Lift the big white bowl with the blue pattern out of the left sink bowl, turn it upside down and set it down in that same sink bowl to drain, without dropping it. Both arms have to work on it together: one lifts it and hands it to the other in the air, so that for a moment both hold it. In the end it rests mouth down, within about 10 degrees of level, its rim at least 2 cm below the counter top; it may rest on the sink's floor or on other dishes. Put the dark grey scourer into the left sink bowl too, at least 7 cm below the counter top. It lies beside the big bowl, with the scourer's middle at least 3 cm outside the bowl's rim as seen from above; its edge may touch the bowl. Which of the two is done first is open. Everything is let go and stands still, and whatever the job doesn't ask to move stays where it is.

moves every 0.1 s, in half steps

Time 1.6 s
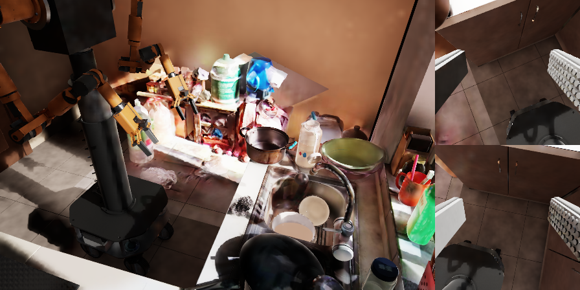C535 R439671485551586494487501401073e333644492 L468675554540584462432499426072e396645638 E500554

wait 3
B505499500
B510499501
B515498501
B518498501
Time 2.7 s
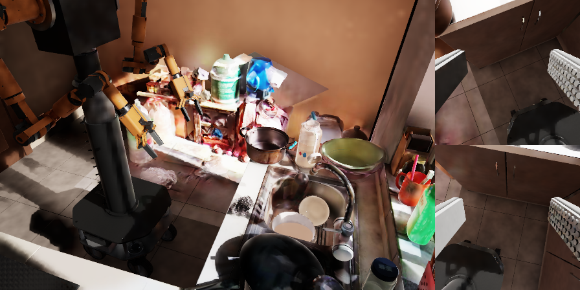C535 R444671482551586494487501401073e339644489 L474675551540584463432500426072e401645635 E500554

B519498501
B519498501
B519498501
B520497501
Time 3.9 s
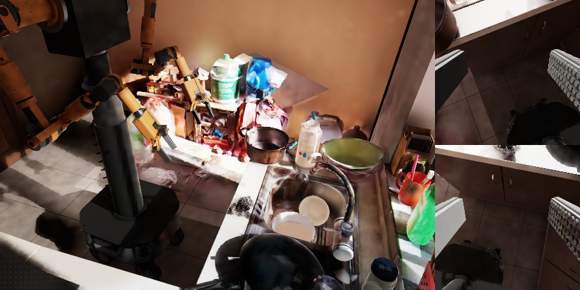C535 R458671476551586494487501401073e352644482 L487675545540584463433500426072e414645629 E500554

B520497502
B520497502
B520497502
B519497501
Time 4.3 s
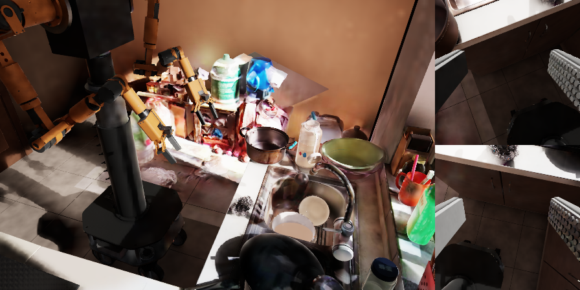C535 R463671473551586494488501401073e357644480 L492675543540584463433500426072e418645626 E500554

B519497501
B519497501
B519498501
B520498501
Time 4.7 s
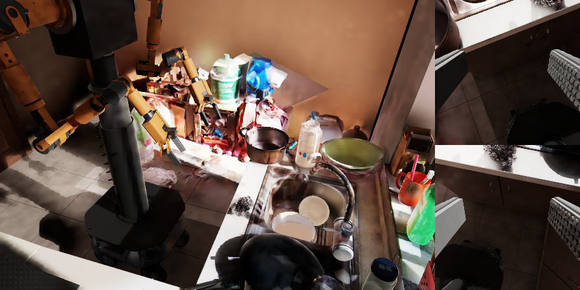C535 R467671471551586494488501401073e361644477 L496675541540584463433500426072e422645624 E500554

B520498502
B520497502
B520497502
B519497501
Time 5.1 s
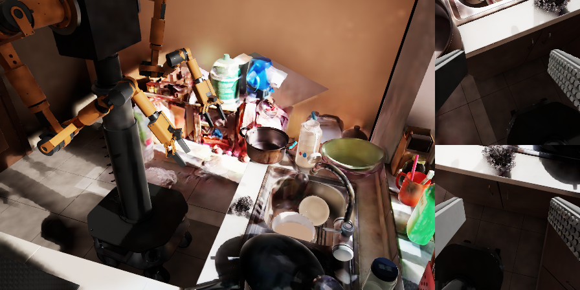C535 R471671470551586494488501401073e365644475 L500675539541584463433500425072e426645622 E500554

B519497501
B519497501
B519497501
B520497502
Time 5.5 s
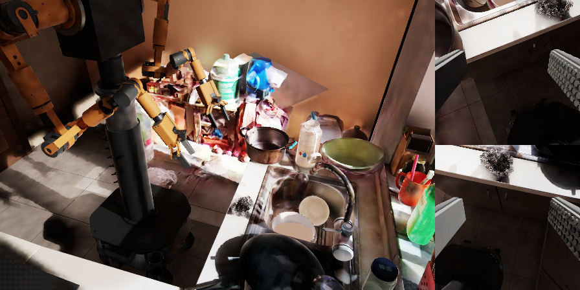C535 R476671468551586495488501401073e370644473 L504675537541584463434500425072e430645620 E500554

B520498502
B520498501
B520498501
B519497501
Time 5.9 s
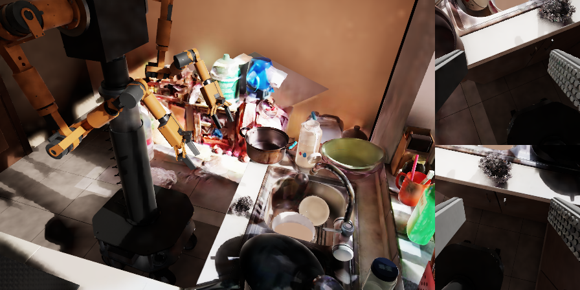C535 R481671465551586495489501401073e375644471 L509675535541584463434500425072e435645618 E500554

B519497501
B519497502
B519497502
B520497501
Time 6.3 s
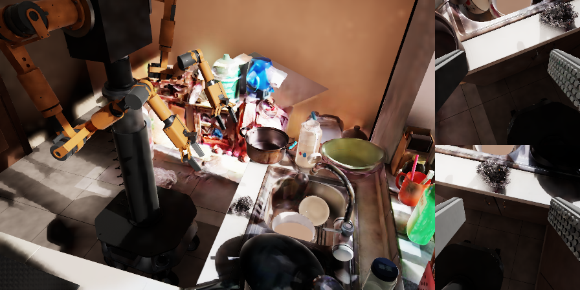C535 R485671463551586495489501401073e379644468 L514675533541584464434500425072e439645616 E500554

B520497501
B520498501
B520498502
B519498502
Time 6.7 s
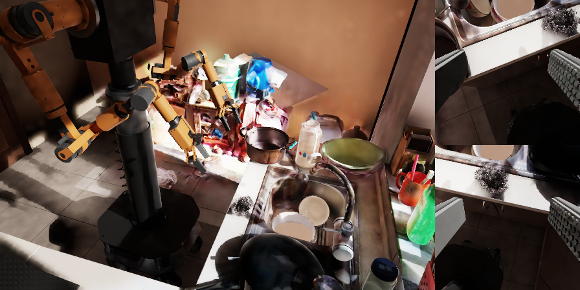C535 R490671461551586495489501401073e384644466 L518675531541584464434500425072e443645614 E500554

B519497501
B519497501
B519497501
B520497502
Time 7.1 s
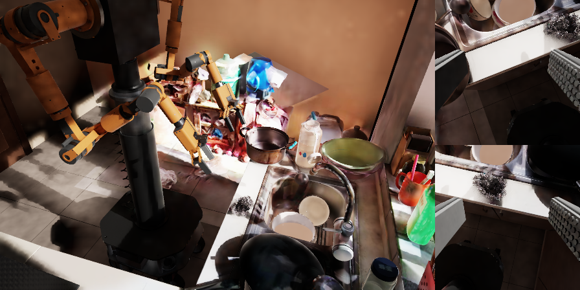C535 R494671460551586495489501401073e388644464 L522675529541584464434500425072e447645612 E500554

B520497502
B520497502
B519497501
B519498501
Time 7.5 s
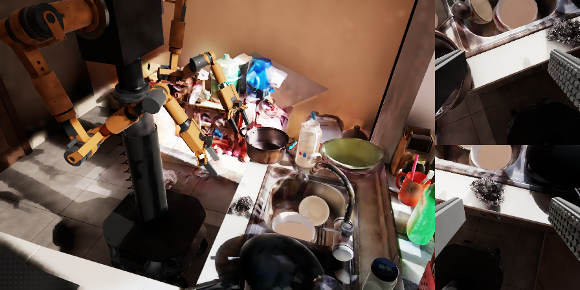C535 R498671458551586495490501401073e392644462 L526675527541584464434500424072e451645610 E500554

B519498501
B519498501
B520497501
B520497502
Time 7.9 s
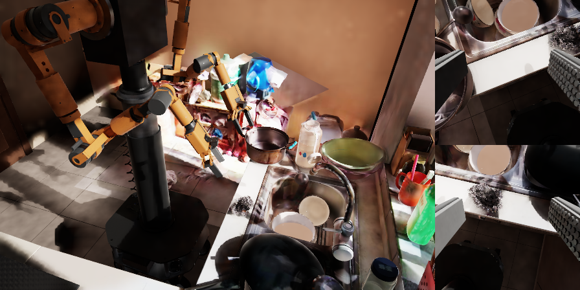C535 R503671455551586495490501401073e397644459 L531675525541584464435500424072e456645607 E500554

B520497502
B520497502
B519497501
B519497501
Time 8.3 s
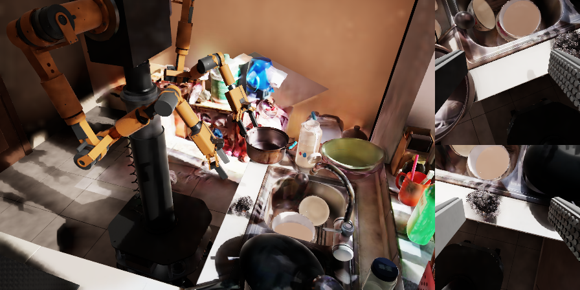C535 R508671453551586495490501401073e402644457 L535675523541584464435500424072e460645605 E500554

B519498501
B519498501
B520498502
B520497502
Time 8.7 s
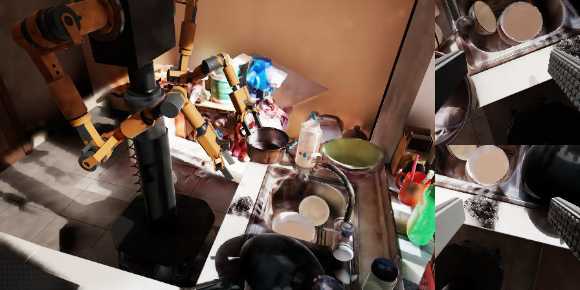C535 R512671452551586495490501400073e406644455 L539675522541584464435500424072e463645604 E500554

B520497502
B520497501
B519497501
B519497501
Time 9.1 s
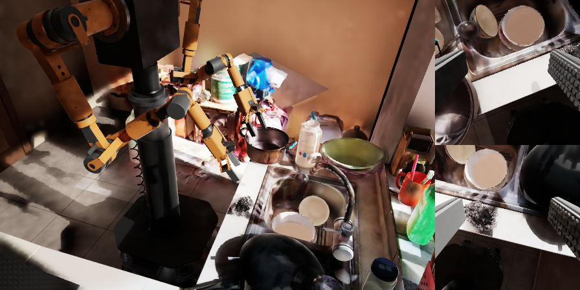C535 R517671450551586496490501400073e411644453 L544675520541584464435500424072e468645601 E500554

B519497501
B519497501
B520498501
B520498502
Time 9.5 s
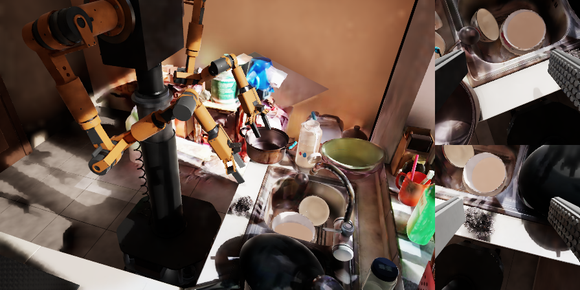C535 R521671448551586496491501400073e415644451 L548675518542584464435500424072e472645599 E500554

B520498502
B520497501
B519497501
B519497501
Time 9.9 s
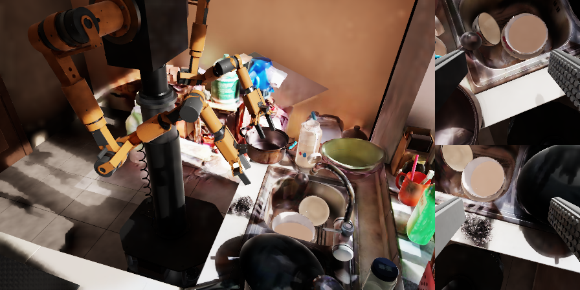C535 R526671446551586496491501400073e420644448 L553675516542584464436500424072e477645597 E500554

B519497502
B519497502
B520497502
B520498501
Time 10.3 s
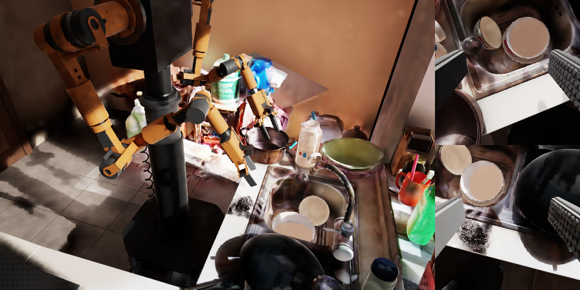C535 R531671444551586496491501400073e425644446 L557675514542584465436500423072e481645595 E500554

B520498501
B519498501
B519497501
B519497501
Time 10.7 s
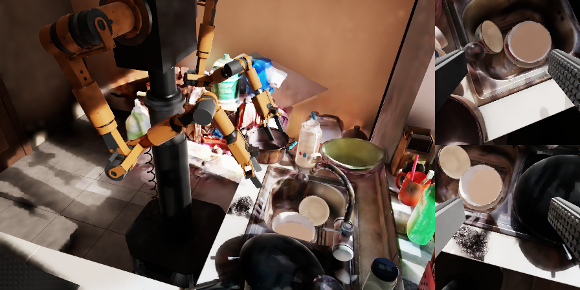C535 R535671442551586496491501400073e429644444 L562675512542584465436500423072e485645593 E500554

B519497502
B520497502
B515498501
B510498501
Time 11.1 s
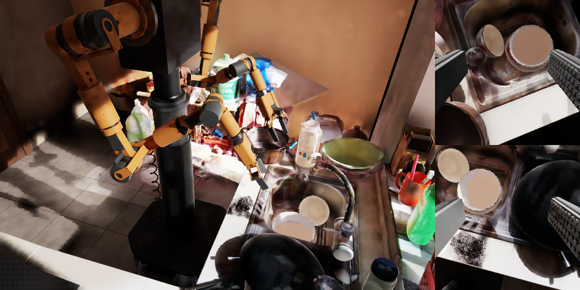C535 R539671440551586496492501400073e433644442 L566675511542584465436500423072e489645591 E500554

B505499501
hold
hold
hold
L485514482504520501500
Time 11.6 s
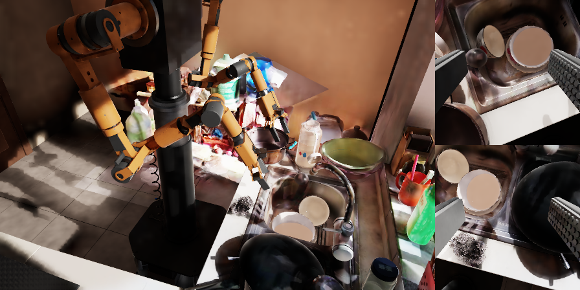C535 R540671440551586496492501400073e434644442 L566676510541584464434500425072e491645592 E500554

L466530465508540499500
L451544452511558500500e568496542
L441554442515572501500e586490533
L442556440516576498500
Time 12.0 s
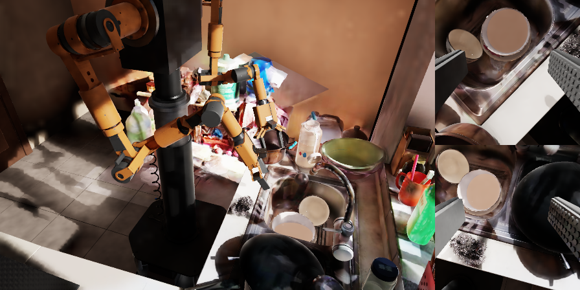C535 R540671440551586496492501400073e434644442 L556685502525588459410506457072e502644598 E500554

L440556439515572499500
L439554437515574501500
L442554438515574501500
L439556437515574501500e538470421
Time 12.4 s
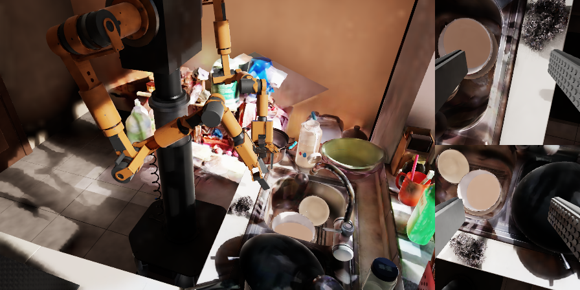C535 R540671440551586496492501400073e434644442 L541699487499593463403508522072e519637589 E500554

L441550436515572499500e520466402
L433552432515572501500
L439554437517572500500
L455542452513556500500
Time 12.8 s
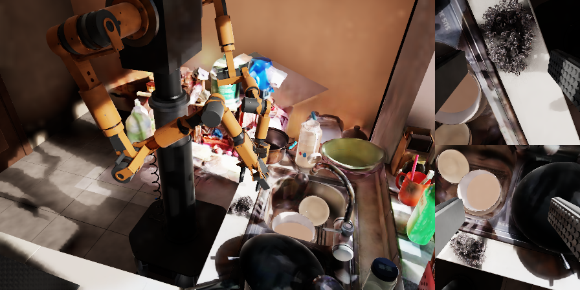C535 R540671440551586496492501400073e434644442 L528711474483596479428502570072e524627567 E500554

L467524456508540499500e482456407
L482512479504520501500e477480447
L490498489
hold
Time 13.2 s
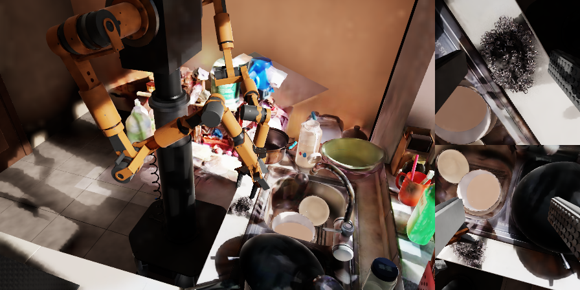C535 R540671440551586496492501400073e434644442 L524713469481597484438501579072e522622557 E500554

hold
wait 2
L503518503500502500500
L505536502500504500500
L503552501502506499500
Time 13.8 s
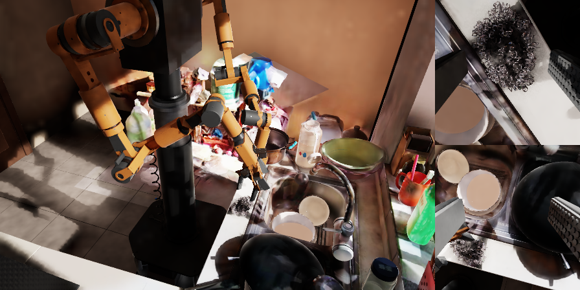C535 R540671440551586496492501400073e435644442 L525719471480597486440500580072e522622556 E500554

L503564501502506499500
L499558496
L498552494
Re517528500 L492544494e504524494
